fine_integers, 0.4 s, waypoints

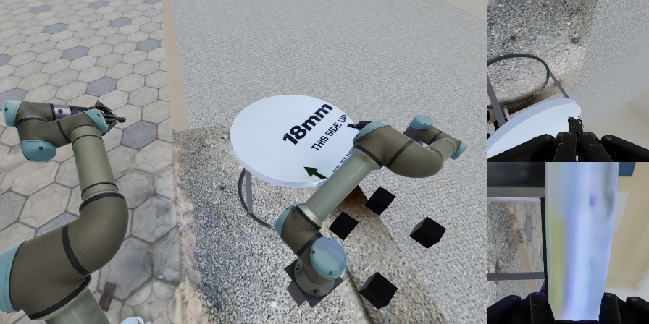R 400 -813 478, 83 56 -2, 2 0 100, 47. L 791 120 698, 11 -84 -54, 83 -22 51, 1. Camera -69 118 1321, 53 -34 -77, -54 -84 0
40039,-81339,47791,8858,16485,16280,4693,79059,12002,69835,18841,10856,-4577,78

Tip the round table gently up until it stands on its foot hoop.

40015,-81498,47518,8878,16462,16261,3231,79058,12004,69852,18851,10842,-4583,40
